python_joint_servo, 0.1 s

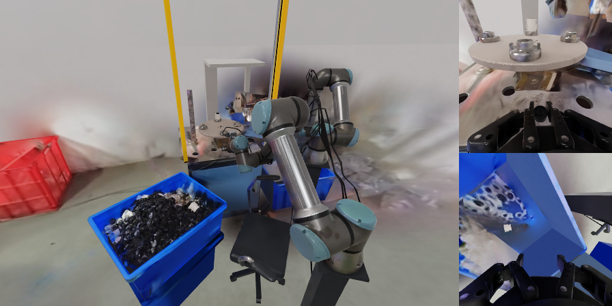R joints -173 -138 -135 -7 116 -72, 24 -689 417, 42 21 -88, 17 94 30, 70. L joints 35 -42 99 -201 -98 -175, 545 -261 663, 35 -73 -58, -90 -44 1, 27. Camera 292 887 1325, 19 -84 -51, -98 -22 0
right.servo_j([-3.026, -2.409, -2.358, -0.121, 2.023, -1.256])
right.gripper.move(0.070)
left.servo_j([0.613, -0.735, 1.724, -3.508, -1.704, -3.048])
left.gripper.move(0.027)

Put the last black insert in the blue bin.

left.servo_j([0.729, -0.804, 1.891, -3.596, -1.786, -2.988])
left.gripper.move(0.000)
